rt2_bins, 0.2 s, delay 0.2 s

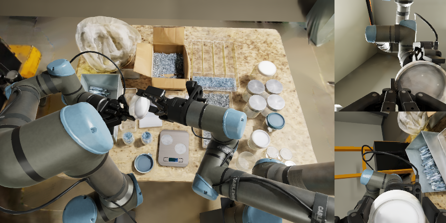R 336 99 389, 42 85 -33, -15 -29 -94, 82. L 277 132 386, -41 -85 33, 90 -43 0, 3. Camera -14 20 1003, 45 0 -89, 2 -100 1

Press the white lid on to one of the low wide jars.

0 128 129 128 129 126 128 133 128 128 128 128 128 128 131
